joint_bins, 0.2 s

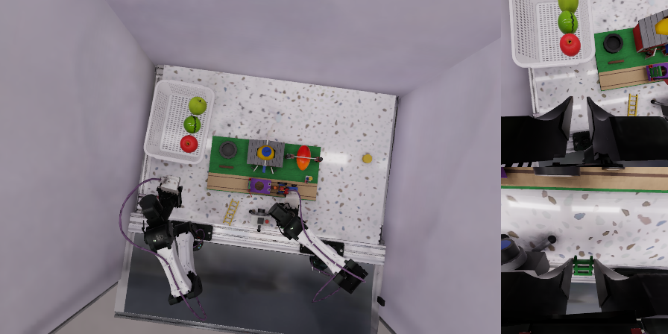R joints 57 79 50 -55 7 53, 115 -115 62, 16 2 -99, 5 -100 -1, 35. L joints 25 47 61 -60 24 23, 205 338 238, 75 -9 -65, -12 -99 0, 26. Camera 274 52 1429, 4 1 -100, 13 -99 -1

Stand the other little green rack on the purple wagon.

128 129 128 128 128 128 73 128 128 128 128 128 128 75
